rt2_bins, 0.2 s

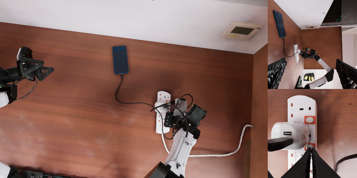R 374 -381 38, 40 24 -88, 7 -97 -23, 0. L 473 169 211, 37 -93 3, -9 0 100, 88. Camera 235 -231 963, 25 4 -97, 14 -99 0

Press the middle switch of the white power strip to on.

0 127 128 128 128 129 128 255 128 128 128 128 128 128 0
